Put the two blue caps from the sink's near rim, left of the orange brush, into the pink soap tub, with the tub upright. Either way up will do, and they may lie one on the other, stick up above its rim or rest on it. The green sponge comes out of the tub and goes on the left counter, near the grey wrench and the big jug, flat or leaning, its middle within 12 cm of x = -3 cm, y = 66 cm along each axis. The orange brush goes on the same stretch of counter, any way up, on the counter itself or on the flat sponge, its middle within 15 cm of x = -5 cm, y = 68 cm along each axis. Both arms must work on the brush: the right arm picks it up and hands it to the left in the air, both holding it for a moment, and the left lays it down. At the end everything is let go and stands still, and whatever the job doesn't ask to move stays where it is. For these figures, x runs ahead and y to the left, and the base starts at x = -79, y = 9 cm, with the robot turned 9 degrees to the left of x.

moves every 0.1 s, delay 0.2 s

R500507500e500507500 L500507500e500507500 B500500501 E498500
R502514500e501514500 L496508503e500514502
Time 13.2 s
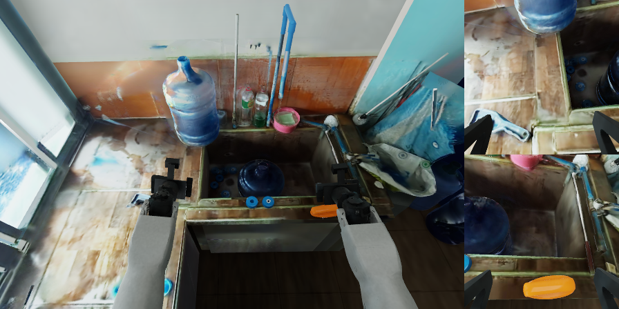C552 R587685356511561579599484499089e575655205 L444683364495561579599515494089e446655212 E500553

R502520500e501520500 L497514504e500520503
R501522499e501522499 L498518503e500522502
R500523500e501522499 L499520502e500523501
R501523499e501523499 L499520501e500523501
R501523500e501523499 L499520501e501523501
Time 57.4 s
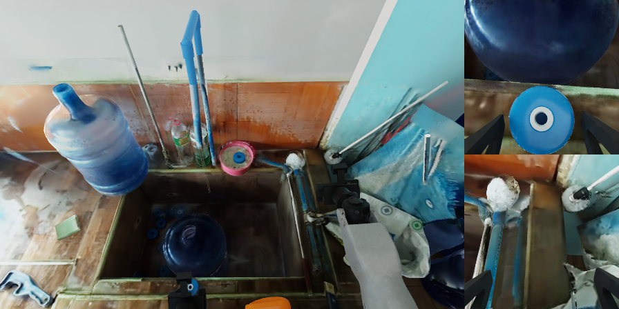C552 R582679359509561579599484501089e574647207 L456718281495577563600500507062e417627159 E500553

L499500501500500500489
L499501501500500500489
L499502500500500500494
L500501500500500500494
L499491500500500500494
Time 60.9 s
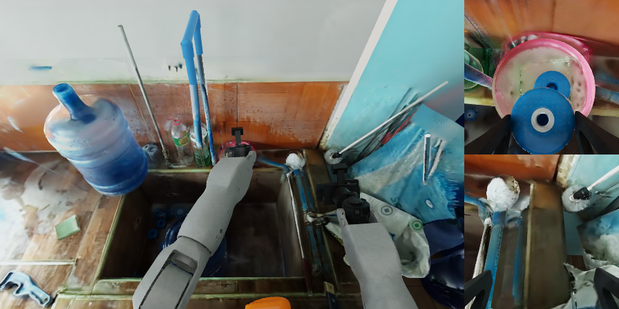C552 R582679359509561579599484501089e574647207 L496687404493576564600501509056e464633264 E500553

L502507500
L502505498
L502503499
L502503499
L502502499
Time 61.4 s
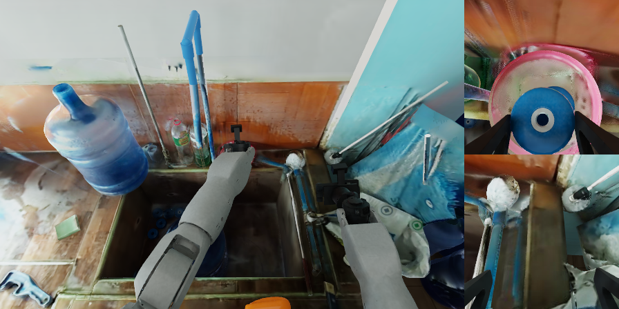C552 R582679359509561579599484501089e574647207 L496688405493576564600501509056e464630269 E500553

L502502499
L501502499
hold
hold
hold
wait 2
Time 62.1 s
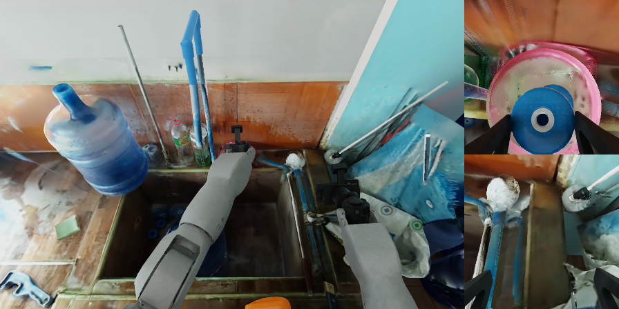C552 R582679359509561579599484501089e574647207 L496688405493576564600501509056e465629269 E500553

L500505507499499500500
L500510514
L501514514
L501508515
L500508510
L500509506
L499511502
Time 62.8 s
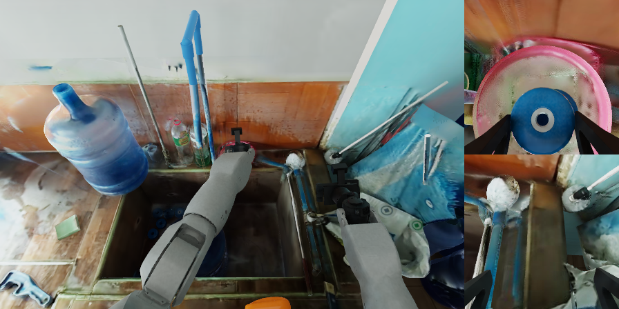C552 R582679359509561579599484501089e574647207 L496695409494577563599500510056e468626274 E500553

L499512501
L500508500500500500517e496497505
L500504500500500500517e494498504
L497501501500500500512
L492496506
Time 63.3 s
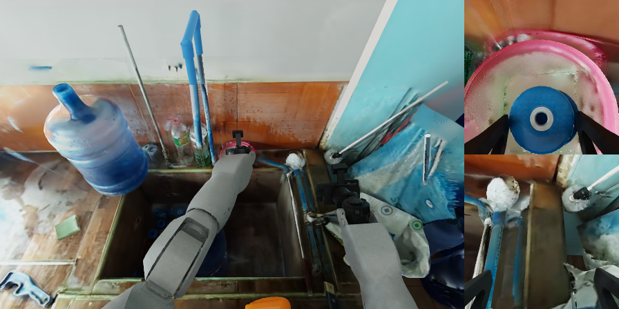C552 R582679359509561579599484501089e574647207 L500702407495578562600499508070e469624276 E500553

L492497505
L494499503
L496500501
L498501500
hold
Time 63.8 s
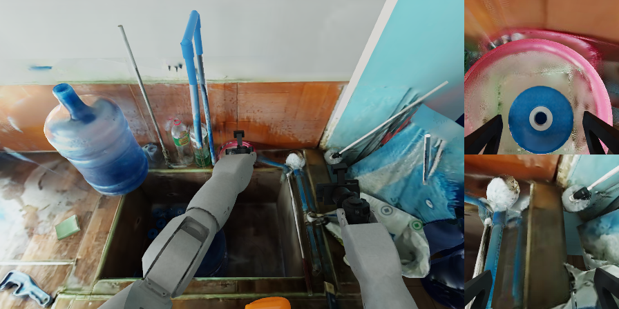C552 R582679359509561579599484501089e574647207 L498700408495578563600500509071e468624276 E500553

hold
hold
R497499491 L500491496
R494496482 L501482491
R488494465 L502471484
R486496453499499500500 L502471475
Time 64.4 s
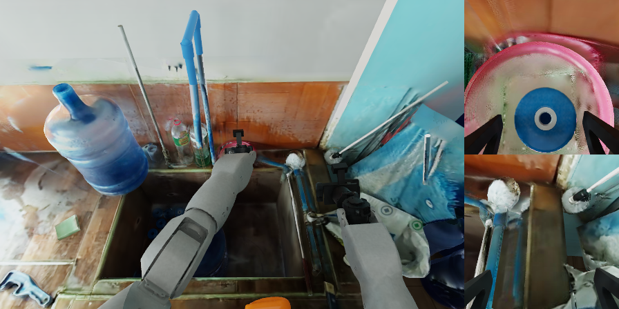C552 R581676357508559580599484501089e574647203 L498694409494577564600501509071e466626273 E500553

R480497443498495501500 L501484457500501500494
R476498438498491501500 L499495445500502500494
R473499437498485501470 L497507432500503500490e473534438
R475501437498480500470 L495514424500504500494e471532432
R477504442497476500483 L493514421501504500500e471528428
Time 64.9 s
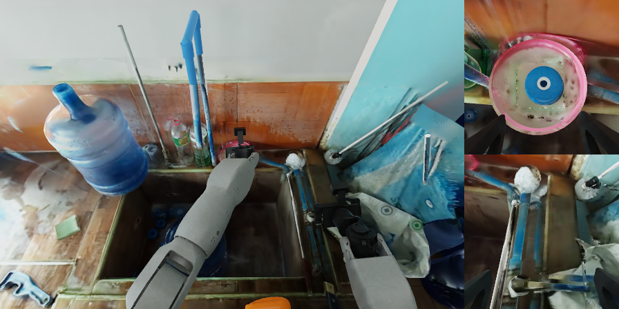C552 R570673333498561580598487512077e578643183 L499683392495575566600500508063e458636257 E500553

R480507449497475500500 L494514417501504500500e472524424
R481508457497474500500 L496510413501506500500e467519421
R482508462497474499500 L494508410501509500500e460514419
R482508464497474499500 L487505408502513500500e444506420
R482508465497474499500 L481502407502516501500e428496423
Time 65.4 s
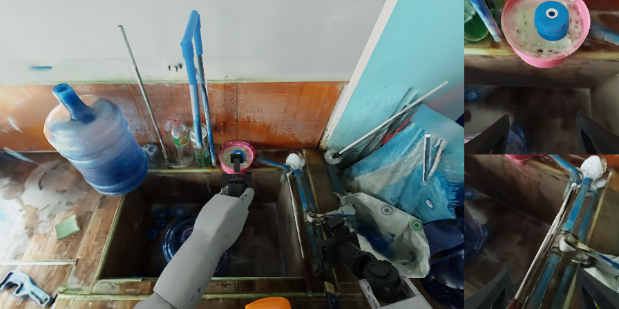C552 R558675310466564569585490552059e601631167 L496687363499574567600499502059e445645231 E500553

R483508466497474499500 L475497408503522501500e407483431
R483509466497474499500 L471491409504527500500e391468440
R484509467498475499500 L467485413505532500500e377452452
R484508467498475499500 L463477413506537499500e365435461
R485508469498475498500 L463475418505539499500e368428469
